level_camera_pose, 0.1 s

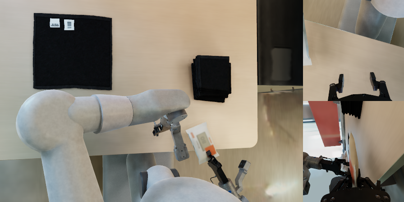R 418 840 -202, -46 14 87, 7 99 -13, 8. L 220 840 -100, 13 91 -39, -94 0 -33, 55. Camera 1017, 20 98 3, 98 -20 0
R605710200454514587507599487008 L555710225513591461406500467055

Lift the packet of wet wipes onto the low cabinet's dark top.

R607710200455515588507599487000 L555710225513591462406500467053
